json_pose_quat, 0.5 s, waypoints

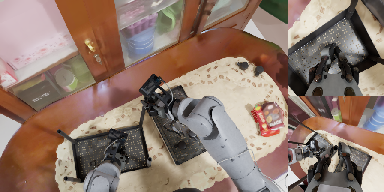R 467 -145 227, 64 47 -61, 44 -87 -22, 14. L 388 -6 19, 43 -42 -80, -71 -71 -1, 0. Camera 208 -12 1222, 26 -13 -96, -45 -89 0
{"right": {"position": [0.467, -0.145, 0.227], "rotation": [0.195, -0.882, -0.163, -0.397], "gripper": 0.014}, "left": {"position": [0.388, -0.006, 0.019], "rotation": [0.119, 0.875, -0.364, 0.296], "gripper": 0.000}}

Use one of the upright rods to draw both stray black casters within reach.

{"right": {"position": [0.438, -0.110, 0.231], "rotation": [0.115, -0.865, -0.208, -0.442], "gripper": 0.000}, "left": {"position": [0.378, 0.001, 0.008], "rotation": [0.116, 0.881, -0.365, 0.279]}}
